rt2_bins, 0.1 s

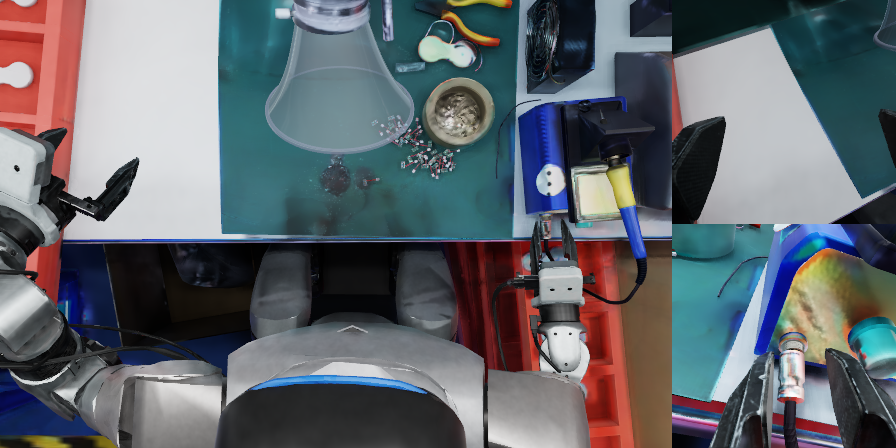R 144 -275 29, 96 -1 -29, 8 -95 30, 26. L 229 272 203, 71 -34 -61, -40 -91 4, 82. Camera 152 3 734, 0 3 -100, 0 -100 -3

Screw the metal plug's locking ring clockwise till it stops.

0 128 128 128 114 126 129 173 128 128 128 128 128 128 0
